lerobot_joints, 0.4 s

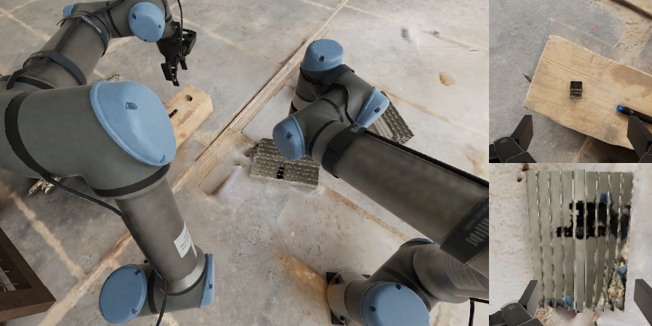R joints -52 -92 -109 -69 90 135, 460 -115 183, 0 0 -100, -99 14 0, 87. L joints -78 -120 -68 -82 90 108, 711 314 215, 0 0 -100, -99 14 0, 87. Camera 78 13 754, 45 5 -89, 6 -100 -3
{"right_j1.pos": -52.2, "right_j2.pos": -91.8, "right_j3.pos": -109.2, "right_j4.pos": -69.1, "right_j5.pos": 89.6, "right_j6.pos": 135.0, "right_grip.pos": 99, "left_j1.pos": -78.4, "left_j2.pos": -119.7, "left_j3.pos": -68.4, "left_j4.pos": -82.1, "left_j5.pos": 89.9, "left_j6.pos": 108.4, "left_grip.pos": 100}

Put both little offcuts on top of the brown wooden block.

{"done": true}
